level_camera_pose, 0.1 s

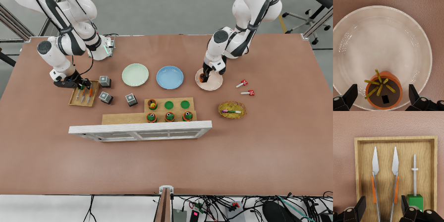R -587 870 483, -1 100 -8, -100 0 9, 62. L 253 881 568, 0 100 -1, -20 0 -98, 86. Camera 935, -2 94 33, 100 2 0
R353717371499600492400500509062 L563720392500600499480500402086

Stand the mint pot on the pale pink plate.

L563719392500600500479500402086
